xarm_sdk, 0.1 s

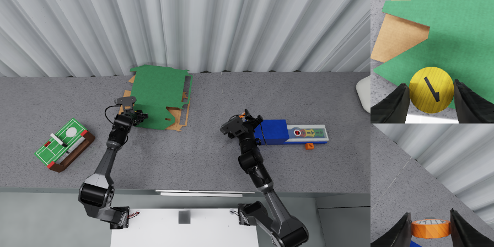R 360 -247 252, 89 -11 -44, 24 -71 67, 36. L 436 223 112, 53 6 -85, 11 -99 0, 43. Camera -1 -4 1056, 38 -1 -92, -3 -100 0
right.set_servo_cartesian([360.0, -247.1, 251.9, 123.2, -37.2, 61.3])
right.set_gripper_position(304)
left.set_servo_cartesian([435.6, 222.8, 112.3, -179.9, -32.0, 6.0])
left.set_gripper_position(366)

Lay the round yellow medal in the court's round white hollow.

right.set_servo_cartesian([354.9, -225.7, 257.7, 117.3, -35.0, 69.7])
right.set_gripper_position(241)
left.set_servo_cartesian([436.1, 263.7, 115.8, -177.8, -32.2, 11.5])
left.set_gripper_position(305)
